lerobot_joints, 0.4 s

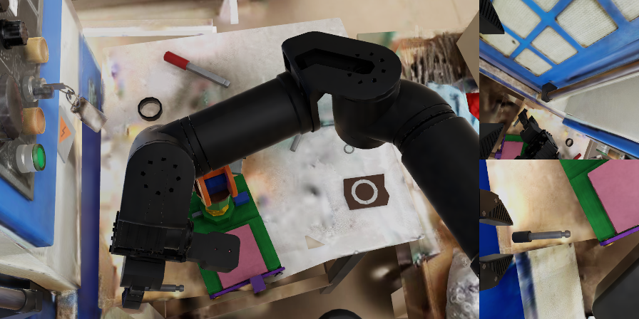R joints -83 -23 92 -87 45 -57 55, 410 38 78, 16 22 -96, -66 75 6, 39. L joints 136 39 -172 -118 -164 69 48, 265 234 528, 54 -9 -84, -16 -99 0, 108. Camera 169 35 1039, 26 -26 -93, -71 -71 0
{"right_j1.pos": -82.8, "right_j2.pos": -22.8, "right_j3.pos": 92.1, "right_j4.pos": -87.3, "right_j5.pos": 44.7, "right_j6.pos": -56.8, "right_j7.pos": 54.8, "right_grip.pos": 36, "left_j1.pos": 136.2, "left_j2.pos": 38.7, "left_j3.pos": -171.7, "left_j4.pos": -118.4, "left_j5.pos": -163.9, "left_j6.pos": 69.0, "left_j7.pos": 48.0, "left_grip.pos": 100}

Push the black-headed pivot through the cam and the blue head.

{"right_j1.pos": -82.5, "right_j2.pos": -19.9, "right_j3.pos": 93.4, "right_j4.pos": -84.7, "right_j5.pos": 48.3, "right_j6.pos": -58.0, "right_j7.pos": 53.4, "right_grip.pos": 37, "left_j1.pos": 136.2, "left_j2.pos": 38.7, "left_j3.pos": -171.7, "left_j4.pos": -118.4, "left_j5.pos": -163.9, "left_j6.pos": 69.0, "left_j7.pos": 48.0, "left_grip.pos": 100}
